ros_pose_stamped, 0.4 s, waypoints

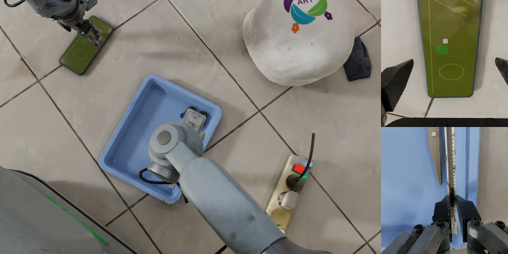R 257 -94 45, 0 0 -100, 14 -99 0, 9. L 389 302 48, 1 -1 -100, 6 -100 1, 89. Camera 157 -194 1102, 18 13 -98, 57 -82 0
right_pose: {position: {x: 0.2570, y: -0.0941, z: 0.0447}, orientation: {x: -0.998, y: -0.070, z: -0.002, w: 0.000}}
right_gripper: {position: 0.0092}
left_pose: {position: {x: 0.3892, y: 0.3025, z: 0.0478}, orientation: {x: 1.000, y: 0.031, z: 0.005, w: 0.004}}
left_gripper: {position: 0.0894}

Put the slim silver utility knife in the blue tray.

right_pose: {position: {x: 0.2550, y: -0.0959, z: 0.0273}, orientation: {x: -0.998, y: -0.070, z: 0.001, w: -0.001}}
right_gripper: {position: 0.0000}
left_pose: {position: {x: 0.3862, y: 0.3051, z: 0.0260}, orientation: {x: 1.000, y: 0.030, z: 0.004, w: 0.001}}
left_gripper: {position: 0.0896}
